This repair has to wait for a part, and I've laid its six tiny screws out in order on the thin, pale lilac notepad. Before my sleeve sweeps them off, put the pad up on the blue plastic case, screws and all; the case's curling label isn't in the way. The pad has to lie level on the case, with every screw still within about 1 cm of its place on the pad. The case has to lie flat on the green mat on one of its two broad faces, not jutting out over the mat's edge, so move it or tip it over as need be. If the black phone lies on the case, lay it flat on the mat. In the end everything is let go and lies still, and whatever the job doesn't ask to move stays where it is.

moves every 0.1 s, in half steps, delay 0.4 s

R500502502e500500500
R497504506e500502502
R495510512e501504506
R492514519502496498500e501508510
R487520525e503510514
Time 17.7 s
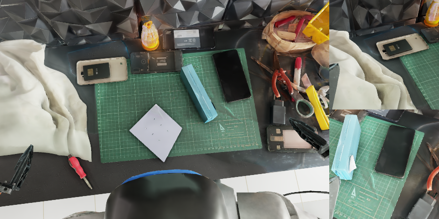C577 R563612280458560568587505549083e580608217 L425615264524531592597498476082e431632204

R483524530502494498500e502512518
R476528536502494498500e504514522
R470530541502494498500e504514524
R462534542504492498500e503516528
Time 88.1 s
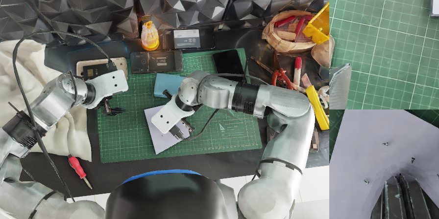C577 R497668278466587464430501571000e554611277 L468660296548587513530498405065e424606251

R504506496
R502506496
R502506496
R502506496
R502506496
R502506496
R504504498
R506502499
R508502501
R510502503
R510502505
R511502507
R513502507
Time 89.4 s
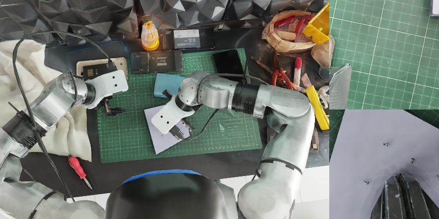C577 R497668278465587464429501571000e554612277 L468660296548587513530498405065e424606251

R515502508
R515502510
R515502512
R513502511
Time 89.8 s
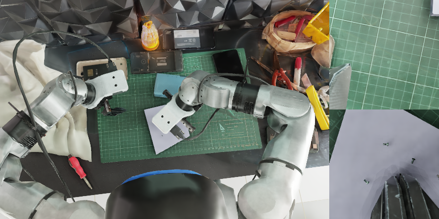C577 R497668278465586464429500570000e554612277 L468660296548587513530498405065e424606251

R513502511
R511498509
R509494509
R507490511
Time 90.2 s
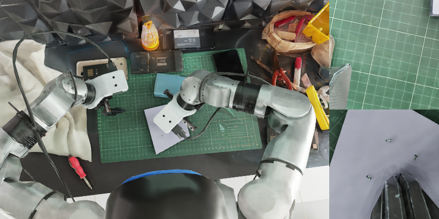C577 R498668278465586463428501569000e554612277 L468660296548587513530498405065e424606251

R501486514
R491488525
R483490534
R481494528
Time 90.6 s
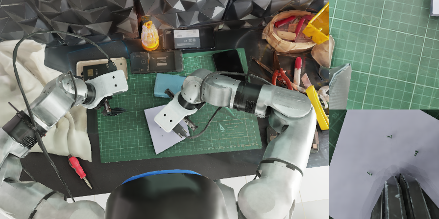C577 R499668279466586463428501570000e554612277 L468660296548587513530498405065e424606251

R490498519
R495502512
R497504512
R497502510
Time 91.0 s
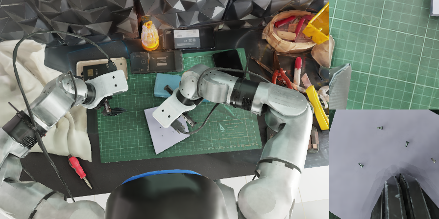C577 R498668281468587463429504570000e553612278 L468660296548587513530498405065e424606251

R497502510
R499502510
R501502510
R503500512
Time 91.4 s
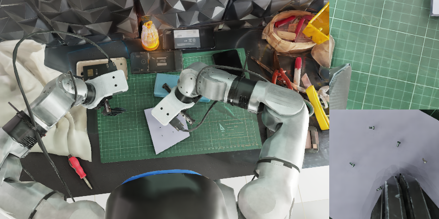C577 R497668282467586462428503569000e551612278 L468660296548587513530498405065e424606251

R505502515
R507502515
R508502517504506500500
R510502517504506498500
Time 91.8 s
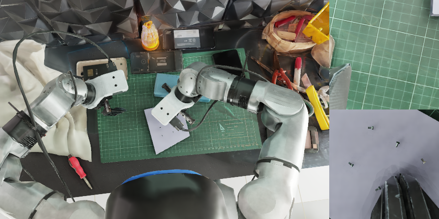C577 R497668282467586462428503569000e551612278 L468660296548587513530498405065e424606251

R512502519504506498500
R512502519502506496500
R512502519502506496500
R513500515502506496500
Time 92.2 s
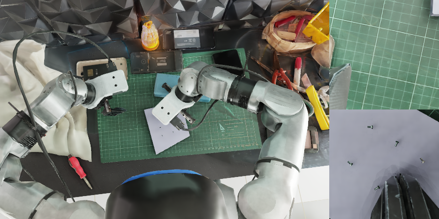C577 R497668283466586462427502569000e551612278 L468660296548587513530498405065e424606251

R509498513502506496500
R509492511502506496500
R509486509502506496500
R520476502
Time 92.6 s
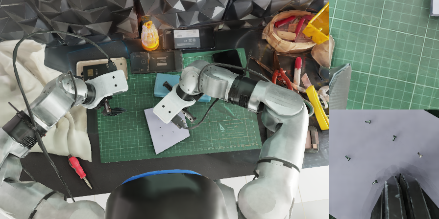C577 R498668284465586462428501569000e552612278 L468660296548587513530498405065e424606251

R525466492
R523460488
R517460488
R507470495
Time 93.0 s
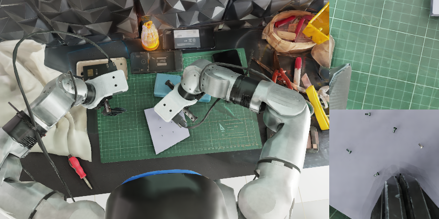C577 R500668285466587464430502571000e553611277 L468660296548587513530498405065e424606251

R498480500
R494486503
R493486505
R493486505
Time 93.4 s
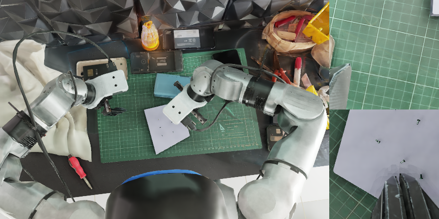C577 R505664282467587464430503572000e558608276 L468660296548587513530498405065e424606251

R493486505
R496490504
R498494502
hold
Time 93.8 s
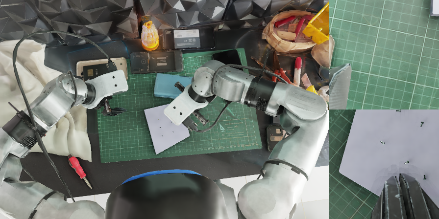C577 R505663282467587464430503571000e558608275 L468660296548587513530498405065e424606251

hold
hold
hold
R495506489
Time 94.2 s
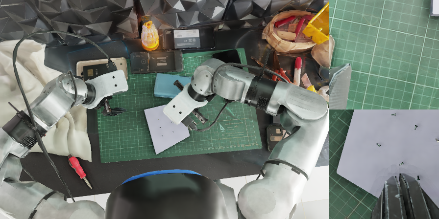C577 R504662282466587464430502571000e558607276 L468660296548587513530498405065e424606251

R490510479
R483518466
R482524456
R480528454
R482528454
R489524469
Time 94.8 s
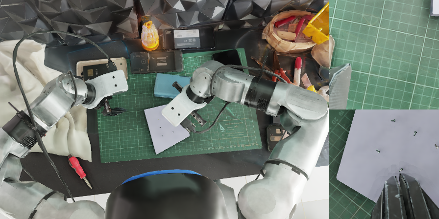C577 R503662281465587465430501572000e558607276 L468660296548587513530498405065e424606251

R496522481
R501518492
R503518494
R502514498
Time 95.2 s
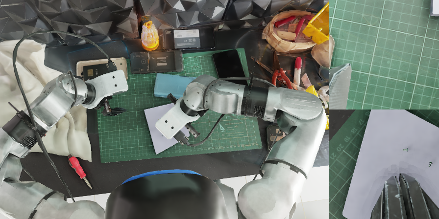C577 R499665274465587465430501572000e558609276 L468660296548587513530498405065e424606251

R500510496
R500506496
R502506496
R504506498
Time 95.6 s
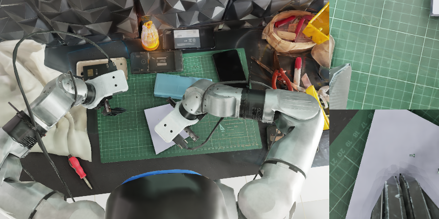C577 R499668273466587465430502572000e557610276 L468660296548587513530498405065e424606251

R506506501
R508506501
R510506503
R510506503
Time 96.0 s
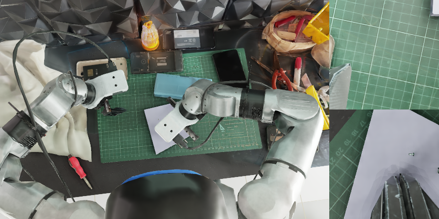C577 R499668273466587465430501572000e557610276 L468660296548587513530498405065e424606251

R510508503
R508506501
R506506501
R506504501
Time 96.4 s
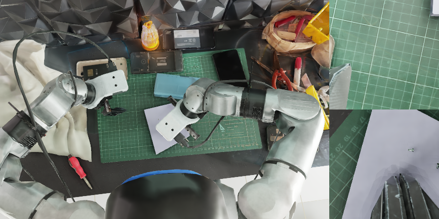C577 R500668274466587465430501572000e557610275 L468660296548587513530498405065e424606251

R504504498
R502498498
R500492496
R492490501
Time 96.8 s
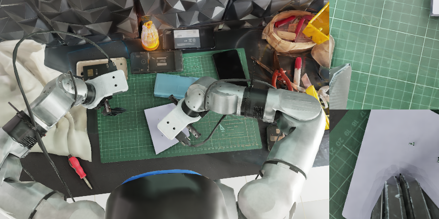C577 R501668275466587465430501572000e558610275 L468660296548587513530498405065e424606251

R483490504
R468496515
R458502522
R451504527
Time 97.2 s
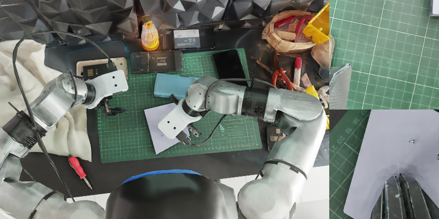C577 R501667275466587465430501572000e558610275 L468660296548587513530498405065e424606251

R455504530
R465506525
R476508518
R489510511
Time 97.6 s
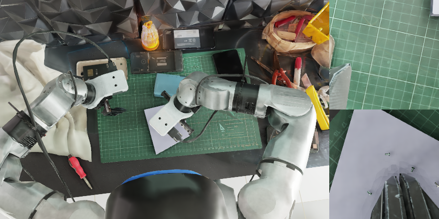C577 R495666277466587464429501571000e553610278 L468660296548587513530498405065e424606251

R493512505
R498512502
R500512500
R500510498
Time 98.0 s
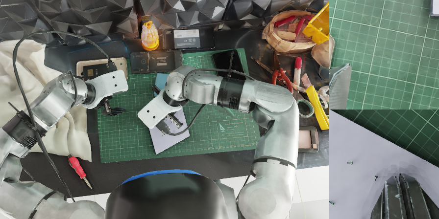C577 R490667281466587464430502572000e547612280 L468660296548587513530498405065e424606251

R500508498
R502506498
R504506500
R504506500
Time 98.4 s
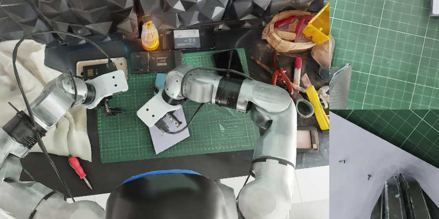C577 R489668282466587465431502572000e546613280 L468660296548587513530498405065e424606251

R506506503
R508506503
R510506505
R510506505
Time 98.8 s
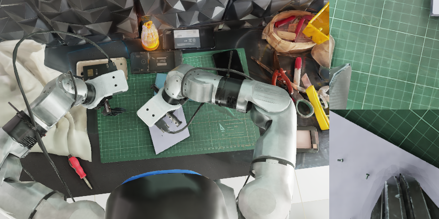C577 R489668282465587465430501572000e546613280 L468660296548587513530498405065e424606251

R508506505
R508506503
R506506503
R504502500
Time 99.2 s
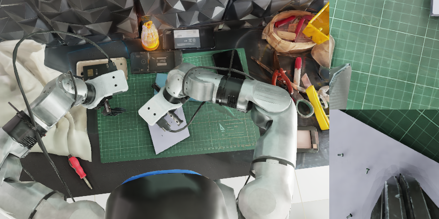C577 R490668283466587465430501572000e546613280 L468660296548587513530498405065e424606251

R502498498
R506492497
R508486497
R522482496
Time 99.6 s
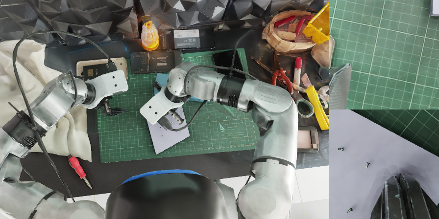C577 R491668283466587465430501572000e547613279 L468660296548587513530498405065e424606251

R535482495
R528486497
R523490492
R521492490
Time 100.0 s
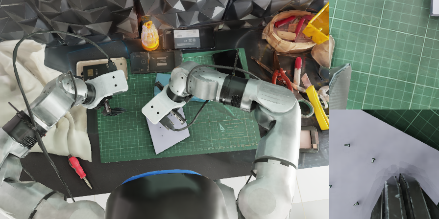C577 R493667283466587465430502572000e548611279 L468660296548587513530498405065e424606251

R525492494
R519494492
R513498493
R511498495
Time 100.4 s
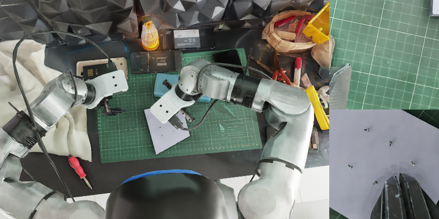C577 R498664284466588466431501572000e553609278 L468660296548587513530498405065e424606251

R511498495
R513498495
R513498495
R513498495
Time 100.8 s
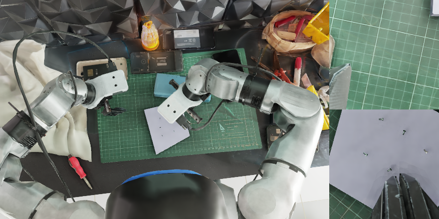C577 R501663283466588465430501572000e556608277 L468660296548587513530498405065e424606251

R509498495
R503500494
R501502494
R500502496
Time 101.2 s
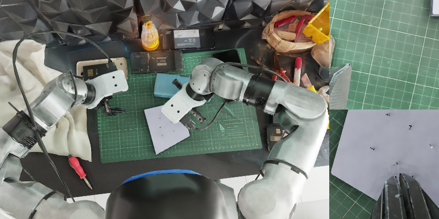C577 R503662283466587465430501572000e558607276 L468660296548587513530498405065e424606251

R500502496
hold
hold
hold
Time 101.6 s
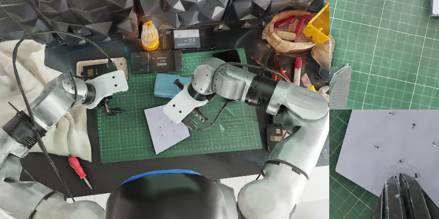C577 R504662283466587465430501571000e558607276 L468660296548587513530498405065e424606251

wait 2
R504502500500504500500 L503502494
R508502501500510500500 L505504490502500502500
R514504503500520500500 L510506481
R518506504500528500500 L515510473502500500500
R522506504500530500500 L517512470
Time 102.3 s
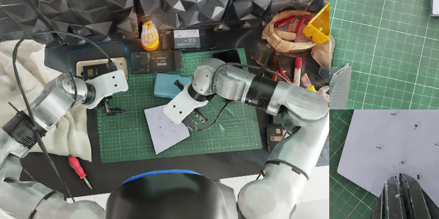C577 R504662282466587465430502571000e559607275 L468660296548587513530498405065e424606251

R522506502500532500500 L519510470
R520506502500532500500 L519510470500502500500
R520506502500532500500 L517510470
R520506504500530500500 L515512469502502500500
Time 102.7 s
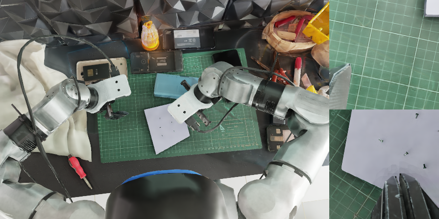C577 R507663283462587469439502579000e562606273 L469661293547587515530500405065e423606250

R522506504500530500500 L515512469
R520506502500530500500 L517512468
R520508502500528498500 L519510468500502500500
R512508501500518498500 L517512466
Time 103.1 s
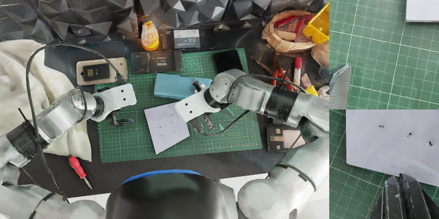C577 R511664283457587477455502589000e567605269 L472662289547587516529502404065e423607249

R508508501500510498500 L515512465502502500500
R504506500 L515512465
R504504500 L515512467
R504504500 L513510475
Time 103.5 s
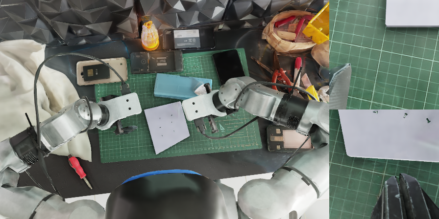C577 R514665284453587484471502596000e570604266 L475663285547587517528504404065e422608247

R504504500 L513510475498502502500
R504504500 L513510475
R504502500 L513510471
R504502500 L511512473498502500500
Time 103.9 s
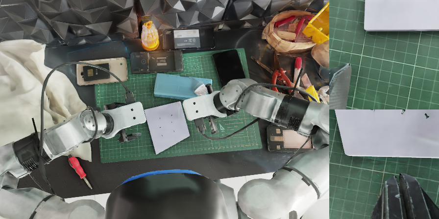C577 R515665284453587486473501596000e570604265 L477665281547586519528506404065e422609247

L511510473
L511510475
L511510475
L508510479
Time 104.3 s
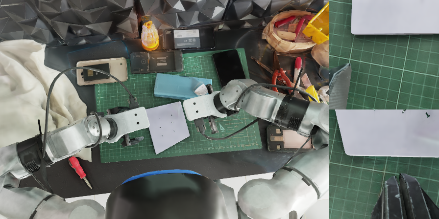C577 R515665284453587486474502596000e571604265 L479665279546587520528507404065e422609247

L508512483
L508514483
L508516483
L506516484
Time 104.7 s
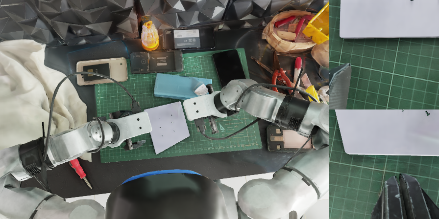C577 R515665284453587486474502597000e571604265 L480666277546586521527509404065e422610247

L504514484498502500500
L501516486
L501516490
L505516492
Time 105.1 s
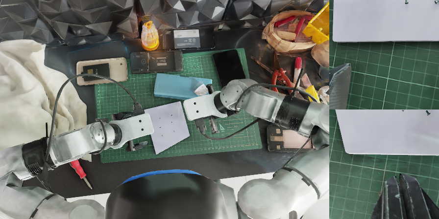C577 R515665284454587486474502597000e571604265 L481667276546586520527508404065e423611247

L505514492
L501514492
L499514492
L501514490
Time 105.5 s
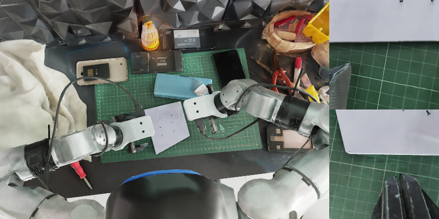C577 R515665284454587486474502597000e571604265 L482668275547586520527508404065e423612247

L501514490
L501514490
L497514490
L495514489496500504500
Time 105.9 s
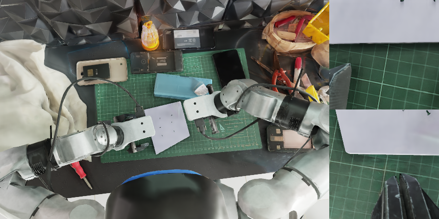C577 R515665284454587486474502597000e571604265 L482670275547586520527508404065e423613247

L495514487494500503500
L493514487494500503500
L493514487494500503500
L493514487496500504500
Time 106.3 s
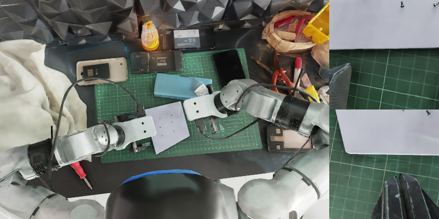C577 R515665284454587486474502597000e571604265 L483670276548585521526509404065e423614247

L493512487496500504500
L493512487496500504500
L493512487495500506500
L493512487495500506500
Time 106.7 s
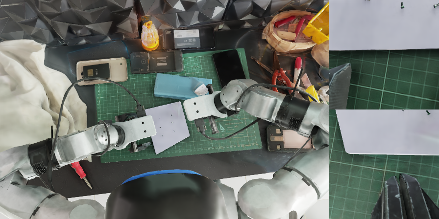C577 R515665284454587486474502597000e571604265 L483670276548585521526509404065e423614248

L493512487496500504500
L493512487494500503500
L495512487494500503500
L493514487494498503500
R498502500 L493512487494498503500
R498506498 L495510487492498503500
R496508498500502500500 L495508487490498503507
R496510498 L495506485486500501507
R494510497500502500500 L496504483486500501505
R494510495 L498504484486500499506
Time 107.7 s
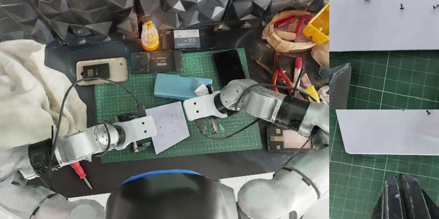C577 R515666284454587486474502597000e571604265 L483670276548585521526509404065e423614248

R494510497500502500500 L499500488488500499505
R494510495 L501498490490500499500
R492508495 L505498494492500499500
R492508495500502500500 L509498495494500497500
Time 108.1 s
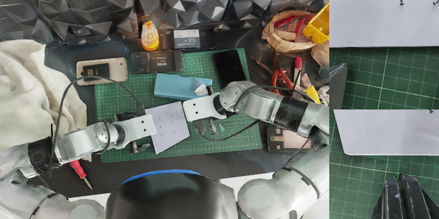C577 R515667283453587487475502597000e570605265 L483670275547586518527505404072e424614248

R490506495 L510500497
R490506495 L510502497
R490506495 L510502499
R492506495 L508502497
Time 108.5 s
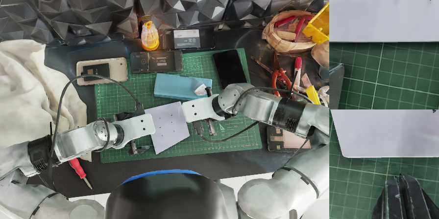C577 R514669283453588487477501597000e570606265 L482670274547587514527500404075e424613249

R496506498 L504502496
R496504498 L504502496
L503502494
L503502494
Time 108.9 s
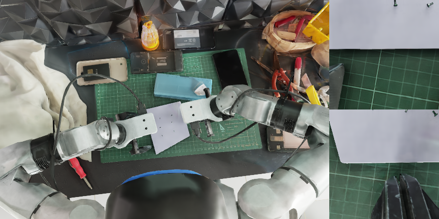C577 R513670283453588488477501597000e570607266 L483671274547587513527499404075e424614250

L501502494
L501502494
L501502494
L500502496
